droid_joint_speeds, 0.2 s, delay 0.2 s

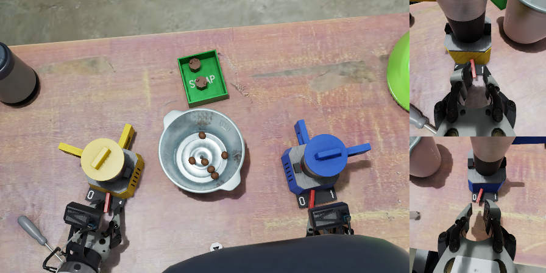R joints -29 -37 -49 -121 36 51 -71, 230 -209 74, 76 8 -64, 11 -99 0, 25. L joints 68 -33 0 -97 24 32 33, 288 220 41, 81 -30 -51, -35 -94 0, 24. Camera 194 27 1082, 22 -2 -98, -9 -100 0

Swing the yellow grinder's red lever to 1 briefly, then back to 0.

[0.00, 0.00, 0.00, 0.00, 0.00, 0.00, 0.00, 0.80, 0.01, 0.00, -0.01, 0.01, 0.00, 0.00, 0.01, 0.80]
